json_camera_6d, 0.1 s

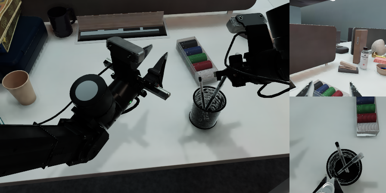R 183 -53 515, -32 -1 95, 94 -16 31, 8. L 25 -94 515, 61 -73 31, 78 46 -42, 40. Camera 605, 0 -62 -79
{"right": {"position": [0.183, -0.053, 0.515], "rotation": [-0.151, -0.986, -0.063, 0.937, -0.164, 0.309], "gripper": 0.008}, "left": {"position": [0.025, -0.094, 0.515], "rotation": [-0.168, -0.497, -0.852, 0.777, 0.465, -0.424], "gripper": 0.040}}

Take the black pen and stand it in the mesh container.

{"right": {"position": [0.185, -0.050, 0.513], "rotation": [-0.158, -0.984, -0.088, 0.950, -0.176, 0.259], "gripper": 0.000}, "left": {"position": [0.018, -0.092, 0.517], "rotation": [-0.139, -0.511, -0.848, 0.806, 0.439, -0.397], "gripper": 0.040}}
